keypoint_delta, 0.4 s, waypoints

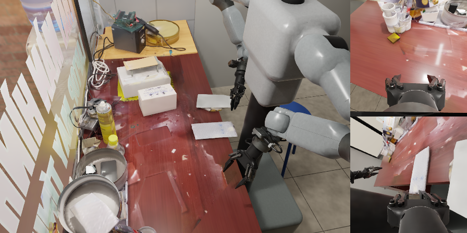R 288 930 1003, -27 49 -83, -29 78 55, 32. L 207 897 577, -51 82 -25, -43 0 90, 81. Camera 1006, 0 70 71, 100 0 0

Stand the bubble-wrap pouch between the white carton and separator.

R557567488413435524444444494 L500500500502500496498500504
